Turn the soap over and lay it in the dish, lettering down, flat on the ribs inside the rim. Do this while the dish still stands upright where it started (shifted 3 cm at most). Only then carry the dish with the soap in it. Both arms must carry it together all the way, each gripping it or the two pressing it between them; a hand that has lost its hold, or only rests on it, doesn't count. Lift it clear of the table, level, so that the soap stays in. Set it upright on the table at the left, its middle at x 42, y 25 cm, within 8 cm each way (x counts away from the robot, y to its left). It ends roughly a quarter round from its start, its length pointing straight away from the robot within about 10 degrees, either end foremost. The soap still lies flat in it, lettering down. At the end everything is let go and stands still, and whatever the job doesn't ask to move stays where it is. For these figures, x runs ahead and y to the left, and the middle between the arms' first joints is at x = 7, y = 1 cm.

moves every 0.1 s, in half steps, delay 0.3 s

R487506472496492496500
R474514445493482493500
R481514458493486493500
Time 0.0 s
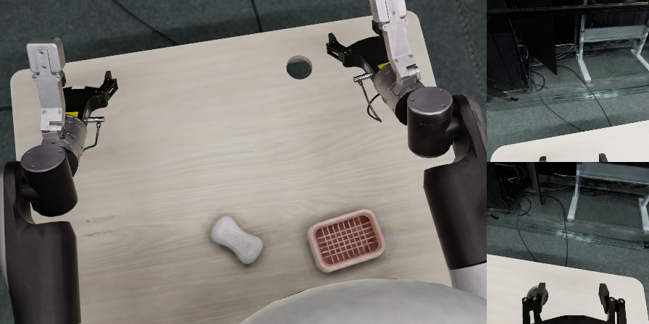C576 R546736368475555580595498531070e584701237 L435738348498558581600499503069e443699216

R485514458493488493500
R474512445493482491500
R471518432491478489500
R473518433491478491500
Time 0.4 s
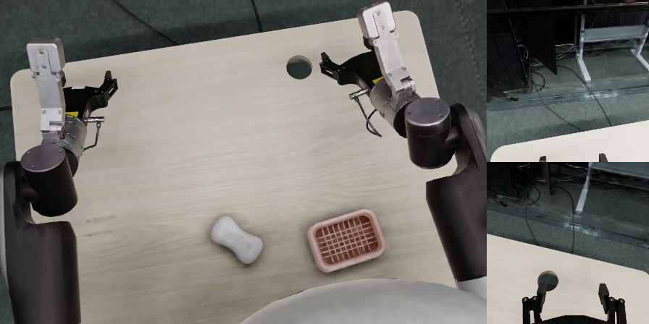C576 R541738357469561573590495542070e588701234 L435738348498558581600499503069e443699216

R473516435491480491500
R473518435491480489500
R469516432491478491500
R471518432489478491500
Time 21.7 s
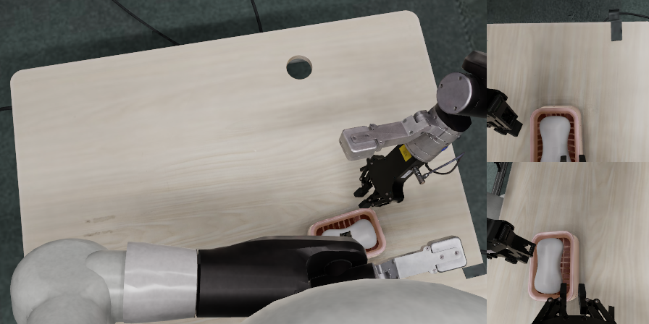C576 R548756298453579460472530591015e616652278 L547756274521594529528522407016e457679257

R493514491 L501510492502498500500e511488513
R495514491 L501508494504498500500e512484515
R495514491 L500506498506502503500
R497510494 L500506496
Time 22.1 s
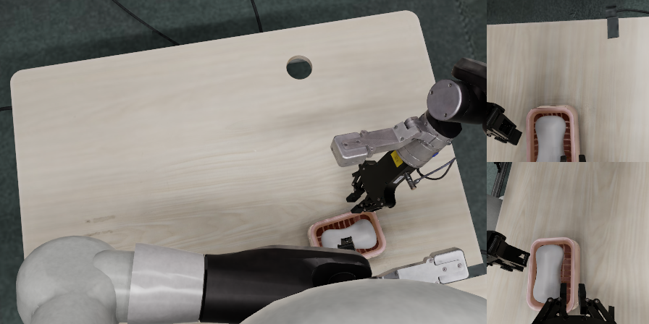C576 R546758297453578459471530591015e615653278 L547758272520593530529523407016e458679258

R500506496
R502504498
hold
hold
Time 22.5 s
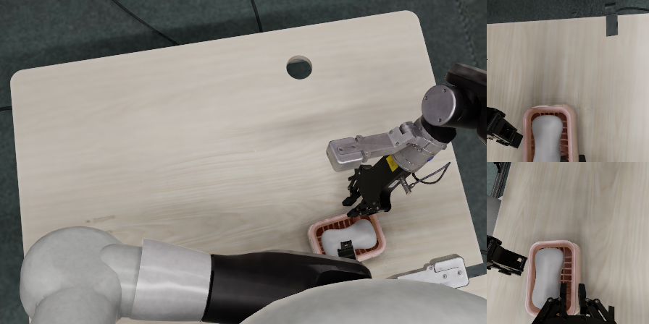C576 R545759296453578459471530591015e614654278 L547759272519593532528526407016e459677259

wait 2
R496506500 L504506500
R492514499 L508514503
R494512497 L506512503
R494510497 L504512504
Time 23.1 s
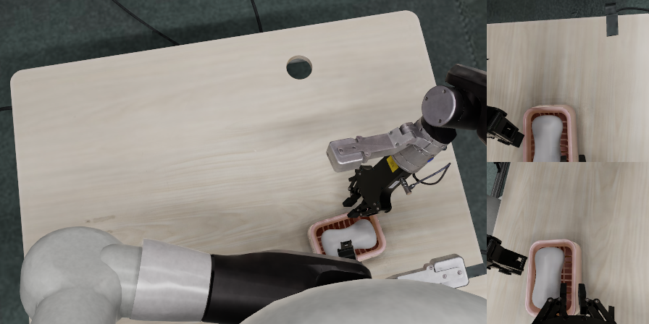C576 R545760296453579459472530591015e613654278 L547759272520593532528526407016e460677259

R492512497 L504514504
R493510495 L502510504
R493510493 L502510504
R493510495 L504514504
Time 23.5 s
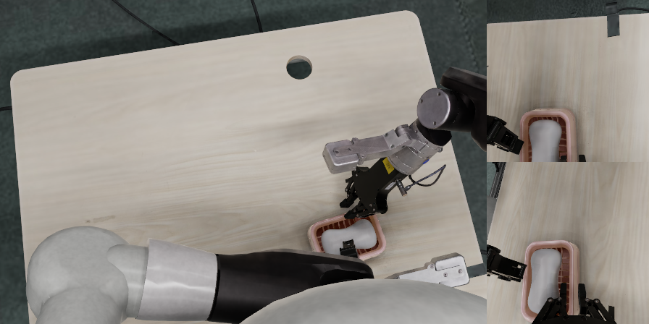C576 R544763295454579459472530591015e612656279 L548762273520593532528526407016e461677259

R493510495 L504512504
R494510495 L504512504
R493510493 L504512504
R493510493 L502512504
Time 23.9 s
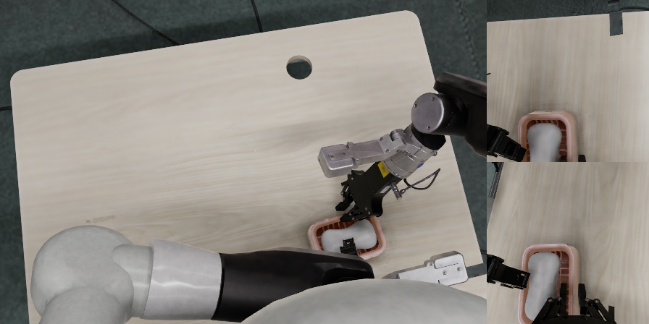C576 R542765294454579459472530591015e611657279 L549765273520593532528526407016e463677259

R496506496500498500485 L500508502500500500485
R498502498500498500485 L500502502500500500485
R500500500500500500491 L500500498500500500493
R500500502500500500492 L500500498500500500494
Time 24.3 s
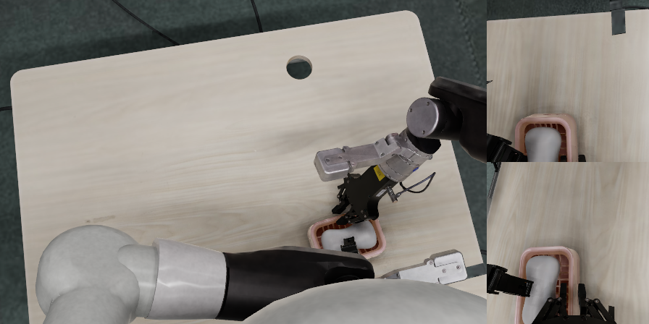C576 R541767293454579459471531591009e610658279 L549767275520593532528526408008e463677259

R500500502500500500492 L500500498500500500494
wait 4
R494470501500504500492 L492472497498502500494
R490442503500506500492 L484442498498506500494
R472444515502516502492 L463446508500518500494
R460460520504526500492 L442464512502526500494
R462474516504522500492 L447476510502522500494
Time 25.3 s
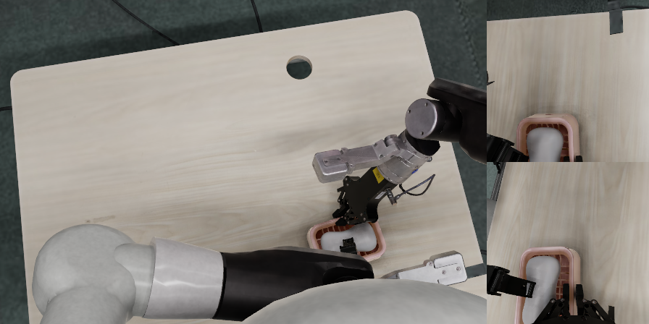C576 R540762292453578459473532591009e612656279 L548761273520593531526525407008e460675261

R462482514502522502492 L445484508502522500494
R454488513502528502492 L433490508502528500494
R463490510502522502492 L447494506500522500494
R465492510502522502492 L447496508500522502494
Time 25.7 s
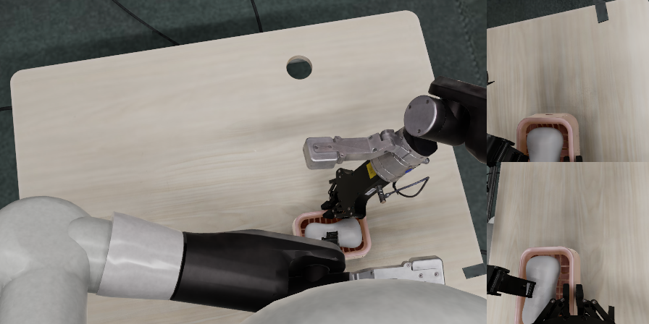C576 R533757295447579468490531594009e615654277 L537756275525593528510526404008e449665267

R456496511500528500492 L435498509500528502494
R463494510500520502492 L445496508500520502494
R463494508502520502492e501520488 L443498508500520500494
R457498507502528500492e502526486 L435500507500528500494
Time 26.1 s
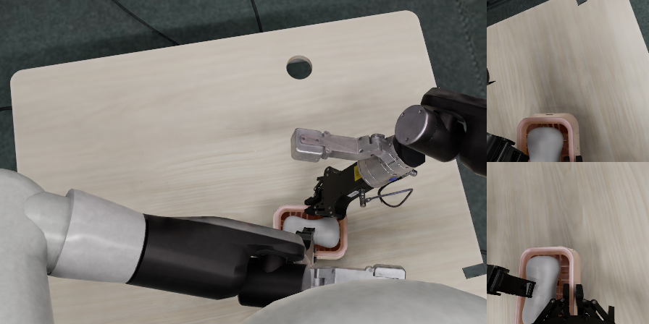C576 R525756296442579479508531595009e616656276 L525756276530593522491526404008e441653271

R463496506500522502492 L445498506500520502494e457470491
R463496506500520502492 L445498508500520502494e451478484
R457496507500526500492 L435500509500526500494
R463496506502520500492 L445500508500520502494
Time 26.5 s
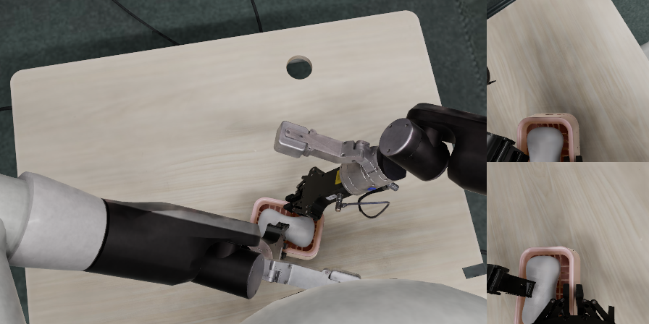C576 R517756298439578489523531592009e616660274 L515756278533593518475526407008e434642271

R463496506502520500492 L443498508500520502494e456482479
R457496505500528500492 L432500510500528500494e445486470
R465496506502522502492 L447500510498518500494
R463496506502520502492 L445500510498518502494
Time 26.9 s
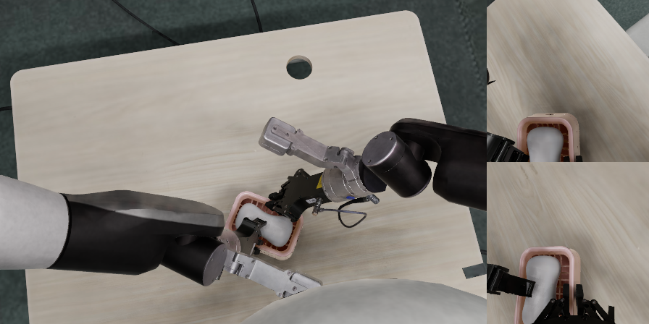C576 R510756298438579499538531587009e614664273 L504756279536593512459527413008e426637269

R455498507502528500492 L432500514500526502494e457492471
R463496506502522500492e481534488 L444500512500520502494e453506467
R465498504500522500492e480536484 L447502510500518500494
R457498505500528500492 L434502515500526500494
